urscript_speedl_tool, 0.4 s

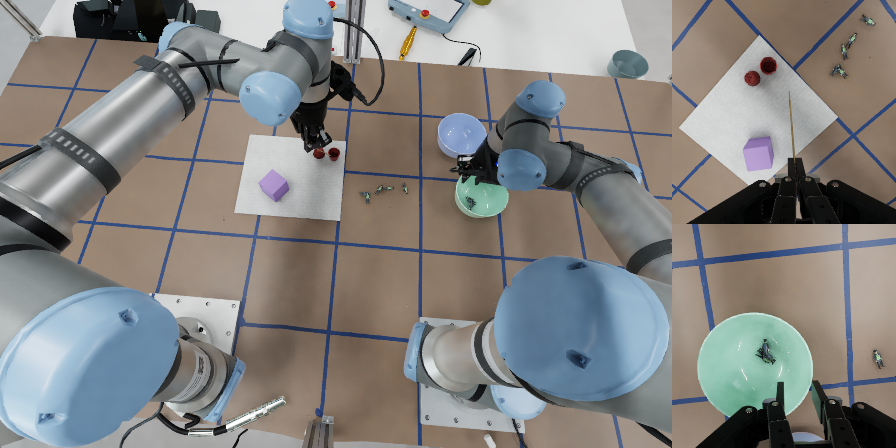R 380 763 404, 0 100 0, -99 0 16, 30. L -56 641 425, -6 100 -6, 66 0 -76, 2. Camera 883, 1 94 33, 100 -1 0

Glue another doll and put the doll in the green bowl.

speedl(in_tool([-0.061, 0.273, 0.133, 0.00, 0.00, -0.70]), a=5) # right
rq_move(168) # right
speedl(in_tool([0.000, 0.000, 0.000, 0.00, 0.00, 0.00]), a=5) # left
rq_move(255) # left
